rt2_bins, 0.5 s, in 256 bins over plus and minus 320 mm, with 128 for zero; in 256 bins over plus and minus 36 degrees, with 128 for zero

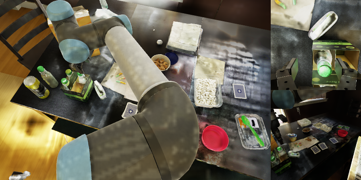R 586 406 209, 0 1 -100, -97 25 0, 55. Camera 134 173 855, 45 0 -89, 0 -100 0

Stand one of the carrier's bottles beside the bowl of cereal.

0 126 133 126 128 128 128 90
